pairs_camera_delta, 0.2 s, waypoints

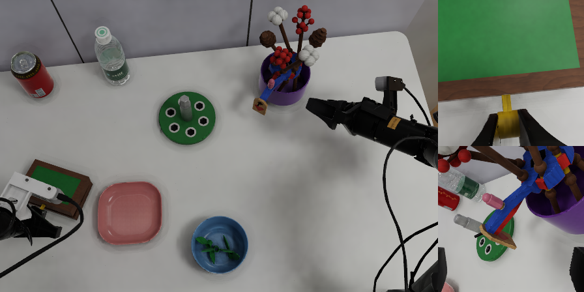R 202 -80 949, -77 -37 52, 57 -3 82, 85. L -364 137 979, 11 3 99, 95 30 -11, 14. Camera 1018, 0 -35 -94

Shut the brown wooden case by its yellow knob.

R: position x=+0 y=+0 z=+0 grip=-1 | L: position x=-4 y=+10 z=+13 rotation rx=-0.2 ry=-0.6 rz=-0.7 grip=-2
